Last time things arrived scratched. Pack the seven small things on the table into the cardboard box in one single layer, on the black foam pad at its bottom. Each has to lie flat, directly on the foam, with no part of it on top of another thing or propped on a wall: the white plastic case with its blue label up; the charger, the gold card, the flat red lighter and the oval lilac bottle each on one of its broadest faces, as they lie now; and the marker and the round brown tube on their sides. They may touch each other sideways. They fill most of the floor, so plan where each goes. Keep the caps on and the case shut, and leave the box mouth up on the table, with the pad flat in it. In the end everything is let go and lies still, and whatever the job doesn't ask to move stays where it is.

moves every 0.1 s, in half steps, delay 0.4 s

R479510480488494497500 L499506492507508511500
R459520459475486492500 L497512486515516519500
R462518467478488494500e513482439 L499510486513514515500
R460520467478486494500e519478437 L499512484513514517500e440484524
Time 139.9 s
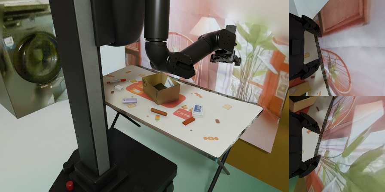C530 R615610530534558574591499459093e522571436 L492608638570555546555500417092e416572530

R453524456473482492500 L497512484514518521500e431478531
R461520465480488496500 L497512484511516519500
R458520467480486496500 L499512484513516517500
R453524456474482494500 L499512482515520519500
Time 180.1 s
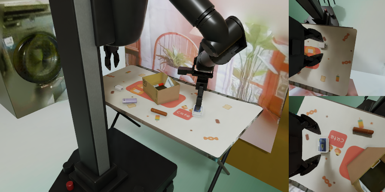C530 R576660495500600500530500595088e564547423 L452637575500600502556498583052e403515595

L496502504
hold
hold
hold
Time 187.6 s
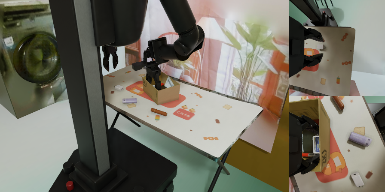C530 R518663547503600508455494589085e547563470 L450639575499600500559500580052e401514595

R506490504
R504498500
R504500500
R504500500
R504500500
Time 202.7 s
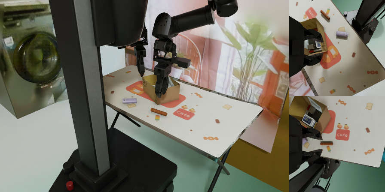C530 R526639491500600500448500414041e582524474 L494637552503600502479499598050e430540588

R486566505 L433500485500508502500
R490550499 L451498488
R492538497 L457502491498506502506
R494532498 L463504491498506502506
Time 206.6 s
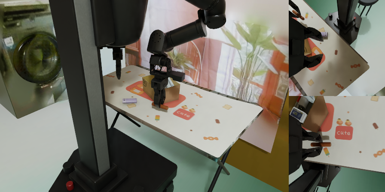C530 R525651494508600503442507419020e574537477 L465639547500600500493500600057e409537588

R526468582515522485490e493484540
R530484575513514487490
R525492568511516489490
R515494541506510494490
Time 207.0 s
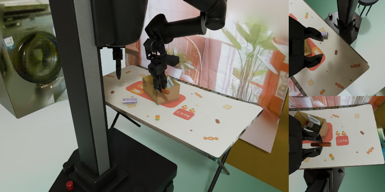C530 R528635507523597511429524434020e574537477 L465639547500600500493500600057e409537588

R515496543506508494490
R522498558509510493490
R525498572511512491490
R517498545506508494490
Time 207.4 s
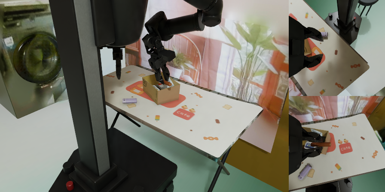C530 R533633520531594516425534443020e572535484 L465639547500600500493500600057e409537588

R515500543506506496490
R518502550506508494490
R518500552508508495490
R513500541506506496490
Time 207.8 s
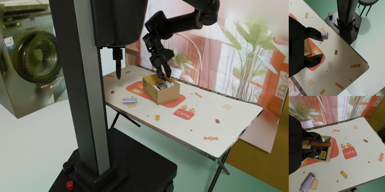C530 R537633530537591518424541450020e569535488 L465639547500600500493500600057e409537588

R512500531504504496490
R507498519
R503506510502502498490e492514495
R501514508504504498490e490520493
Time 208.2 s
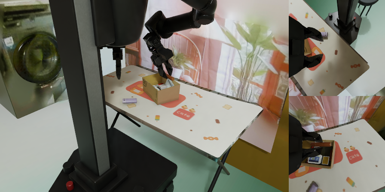C530 R540634539541589520423545456020e567535491 L465639547500600500493500600057e409537588

R498518502
R498516502502502498490
R500516502
R498516500500502498490
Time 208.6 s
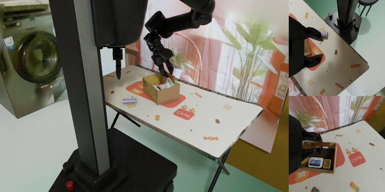C530 R541634542543588521423548458020e566536492 L465639547500600500493500600057e409537588

R500514500502504500490
R498508500
R500504496
hold
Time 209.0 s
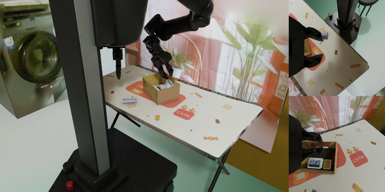C530 R542637543545587522423550461020e564538491 L465639547500600500493500600057e409537588

hold
hold
hold
hold
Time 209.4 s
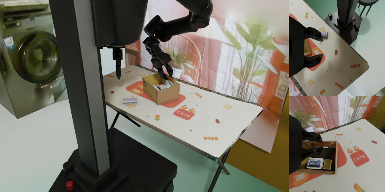C530 R542638543544587522422550462020e563539491 L465639547500600500493500600057e409537588

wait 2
R504530502
R508560503
R504546498
R504546498
R508556507
R506544498
R504536500e480522496
R504536504e478524496
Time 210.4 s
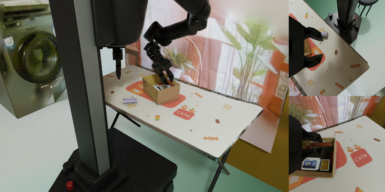C530 R543648544544587523422550462020e560542491 L465639547500600500493500600057e409537588

R502532500
R502522502
R502518504
R500510502500500498514
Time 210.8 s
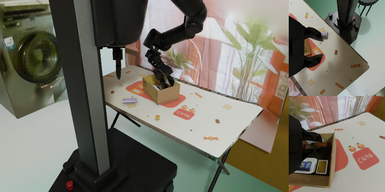C530 R545658544544587522422550462020e557545492 L465639547500600500493500600057e409537588

R500502502500500498506
hold
hold
hold
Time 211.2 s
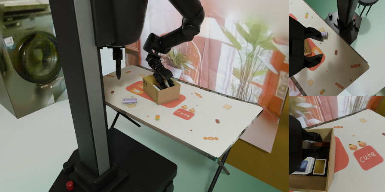C530 R545661544545587522422550462022e555547492 L465639547500600500493500600057e409537588

hold
R492482497
R485464493
R488474497
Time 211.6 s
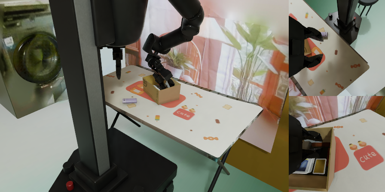C530 R545661544545587522422550462026e554547492 L465639547500600500493500600057e409537588

R498490502e503504492
Re501506492
hold
hold
hold
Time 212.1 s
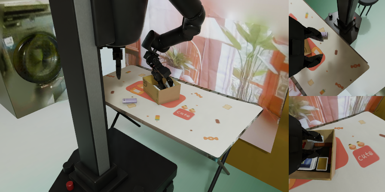C530 R543657544545586523423550462026e556547491 L465639547500600500493500600057e409537588

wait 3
R500470500500502502500
R500440500500502504500
R501442508
R510444501499504510514
R515438489497508516514
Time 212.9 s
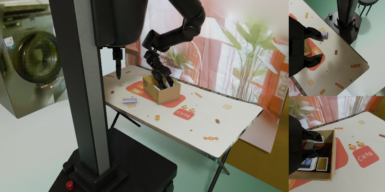C530 R543656543545587522422550462026e556547490 L465639547500600500493500600057e409537588

R525426494497508516511
R514454499499504510505
R527470490499506510515
R537472467497508516514
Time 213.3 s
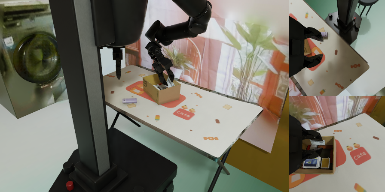C530 R544643541539590518417543464036e564542487 L465639547500600500493500600057e409537588

R555460464497510516510
R553474462497508514513 L515512481
R555486460497506512510 L529524460
R558494454497506510507 L536530447
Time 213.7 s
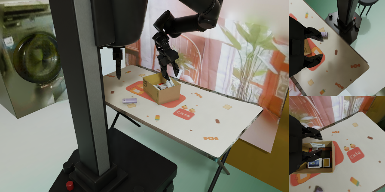C530 R549635537530594515412534467049e572536480 L465639547500600500493500600057e410537587

R538494477500504506500 L521520465
R536496475498504506509 L523518468
R543498465497504510509 L531524460
R562500455497506508507 L538528447
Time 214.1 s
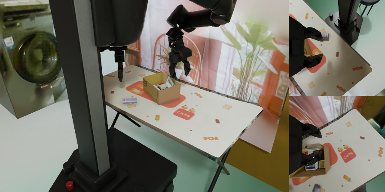C530 R560632528521597511408524470061e580530470 L470643541500600500493500600057e414542586

R536498475498504504500 L521520467
R534502473495506508513 L523518468
R543506463495506514512 L531524462
R559504458495508510509 L534524454
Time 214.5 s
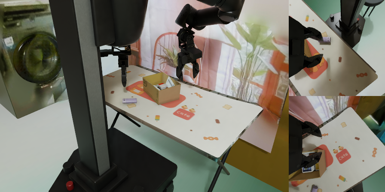C530 R568632520516598508405517472069e584525461 L476647533500600500493500600057e421548582

R538502473497506508500 L522518470
R527510482498506506511 L513520485
R523516484498504506511 L506524494
R521516484498504506509 L502522498
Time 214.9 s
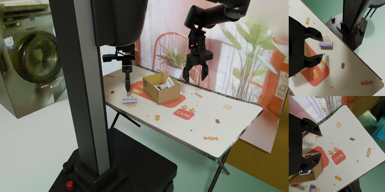C530 R576633513508600504403509476081e586522455 L481651526500600500493500600057e427553578

R519514485498504504500 L500518498
R515510491498502504500 L502514498
R513508493 L502512498
R512508495498502502500 L502512498
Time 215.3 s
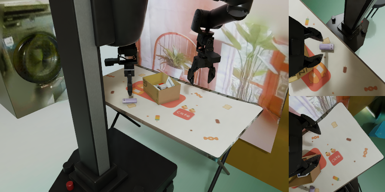C530 R580635510504600502402504478090e587520452 L483654524500600500493500600057e430555575

R511508491 L502512498
R510508495500502502500 L502510498
R508506497 L502508498
R508502497 L502504500
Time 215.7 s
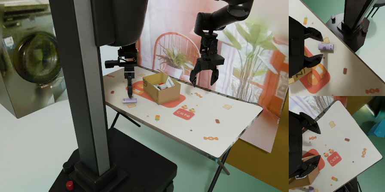C530 R583638507501600500402501480092e587520451 L483657524500600500493500600057e431556574

hold
hold
hold
hold
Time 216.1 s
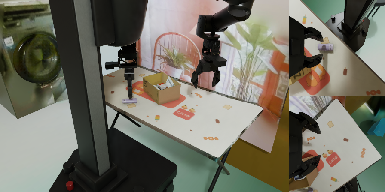C530 R584639506500600500402500481092e587520451 L483659523500600500493500600057e432556574

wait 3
L502524498
L502546496500502500500
L496540496
L496524496
L498510498500500500471
L498504500500500500471
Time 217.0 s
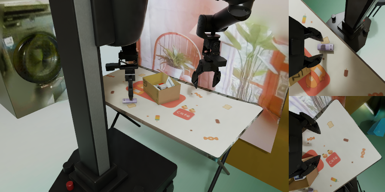C530 R584639506500600500402500481092e587520451 L484663523500600500494500600057e433557573

L498500500500500500477
L498500500500500500491
L498500500500500500492
L498500500500500500492
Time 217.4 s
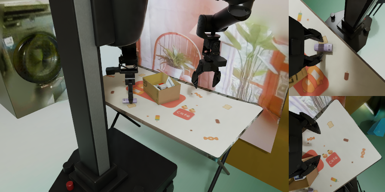C530 R584639506500600500402500481092e587520451 L483666523500600500494500600036e434558571

L498500500500502500492
L500478500
L500454500500504500490
L516438503500518498490
L527432508500532498490
L549426516502538496490
L563424519502538496490
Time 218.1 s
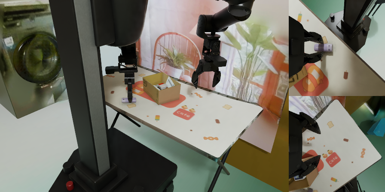C530 R584639506500600500402500481092e587520451 L482662522499600500495500600036e435557573

L567428521502538496490
L566432523502538496490
L568440523502538496490
L572448526502536496490
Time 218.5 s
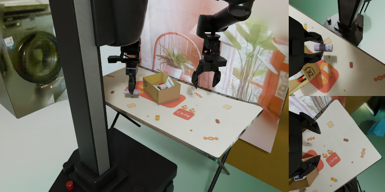C530 R584639506500600500402500481092e587520451 L489648525500600500520500598036e442551577

L572458526502534496490
L574466526502534496490
L551478518502522498490e556444504
L551486518504522498490e558436502
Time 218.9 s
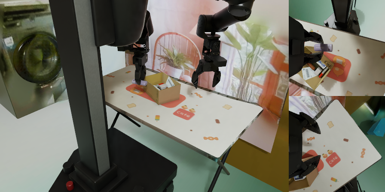C530 R584639506500600500402500481092e587520451 L501637529501600501547499588036e456543579

L558492528506530498490
L550492524504522498490
L549496520502520498490
L562500523502522498490e547446484
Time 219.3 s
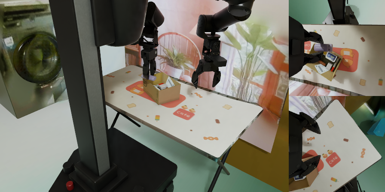C530 R584639506500600500402500481092e587520451 L513632532503600500563498578036e468533579

L566498527504522498490e548448480
L536498523506512500490
L527504516504514500490
L533508513502522500490
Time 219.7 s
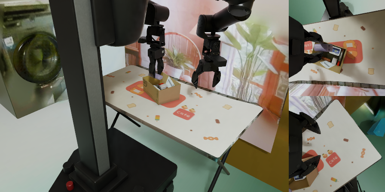C530 R584639506500600500402500481092e587520451 L525632535504600500575497566036e476525577

L537506519504520498490
L523504514504514500490e500512494
L510510501500508500490
L502516496
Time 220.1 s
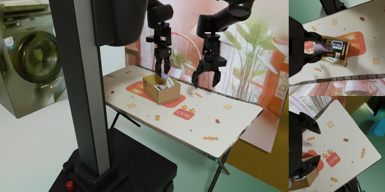C530 R584639506500600500402500481092e587520451 L533633539505600501583495555036e482519575

L500516500500504500490
L500516502
L502514498500504500490
L502514498e492524497
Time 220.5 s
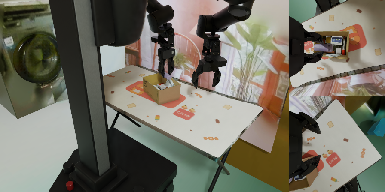C530 R584639506500600500402500481092e587520451 L536635540505600502587494549036e483520573

L502512498500502500490e490524497
L498508498
hold
hold
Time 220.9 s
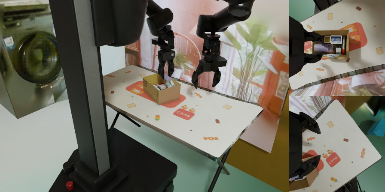C530 R584639506500600500402500481092e587520451 L536638541506600503589494546036e482523573

L502498504
hold
hold
hold
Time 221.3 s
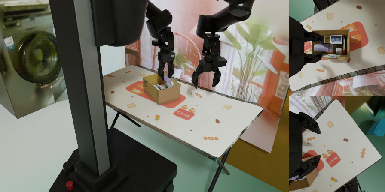C530 R584639506500600500402500481092e587520451 L536639540505600502589494546036e481526572

hold
L500528500
L502560502
L494550496
L491552491
L500560494
L493550491
L493542489
L500540494
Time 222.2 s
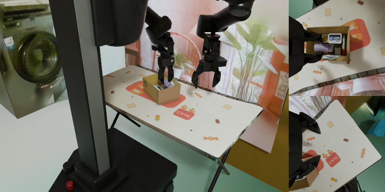C530 R584639506500600500402500481092e587520451 L537648542506600504589493546036e479533569

L495536492
L495526490
L497520492
L497512492498500500514
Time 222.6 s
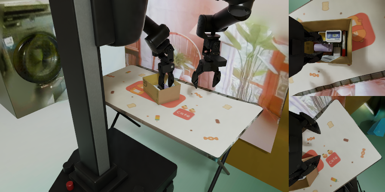C530 R584639506500600500402500481092e587520451 L537658542506600504589493546036e476541565

L498504494500500500507
L502500496
L498502494
L498502496
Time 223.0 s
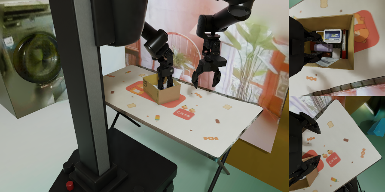C530 R584639506500600500402500481092e587520451 L536662542505600503588494546037e474546562

hold
L500478498
L500458498
L504468498e508474523
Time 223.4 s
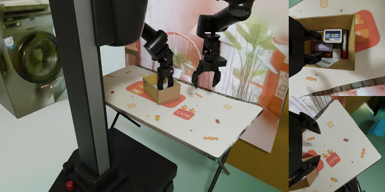C530 R584639506500600500402500481092e587520451 L536662541505600503588494546043e473546562

L502488498e509482511
L502496502
hold
hold
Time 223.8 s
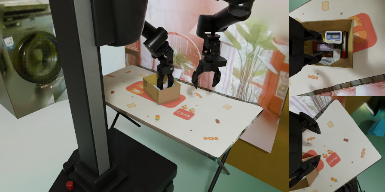C530 R584639506500600500402500481092e587520451 L536657541505600503588494547043e473545564

hold
L498468496
L496436496
L500412496496502502505
L501404492496502506505
L502406476498500506540
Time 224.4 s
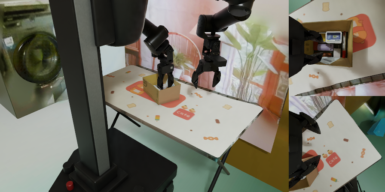C530 R584639506500600500402500481092e587520451 L535655541505600503588494546043e475541566

L499412456498500506540
L503448464496502502537
L507482488498500498520
L500500502500498500509
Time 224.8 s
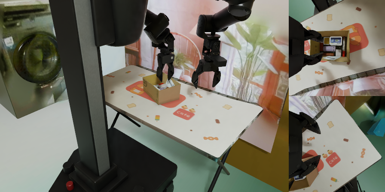C530 R584639506500600500402500481092e587520451 L534636539501600502589499546054e476535571

Le504492500
hold
L504498504
hold
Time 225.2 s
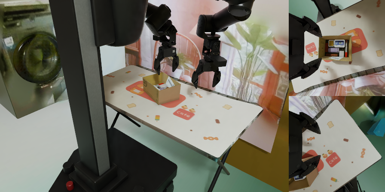C530 R584639506500600500402500481092e587520451 L534630534500600500589500546092e478531572

hold
hold
hold
hold
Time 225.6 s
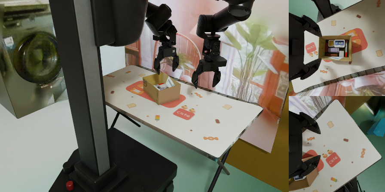C530 R584639506500600500402500481092e587520451 L534630534500600500589500546093e479531572

hold
hold
hold
hold
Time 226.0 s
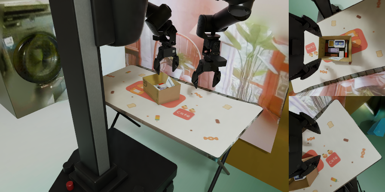C530 R584639506500600500402500481092e587520451 L534630534500600500589500546093e479530572

hold
hold
hold
hold
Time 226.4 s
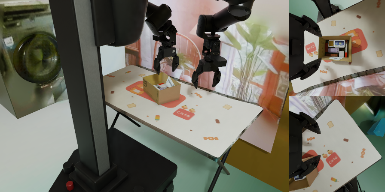C530 R584639506500600500402500481092e587520451 L534630534500600500589500546093e479530572

hold
hold
hold
hold
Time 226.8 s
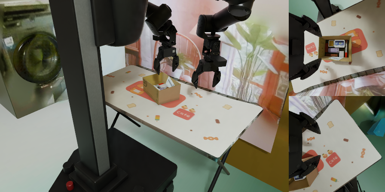C530 R584639506500600500402500481092e587520451 L534630534500600500589500546093e479530572

done
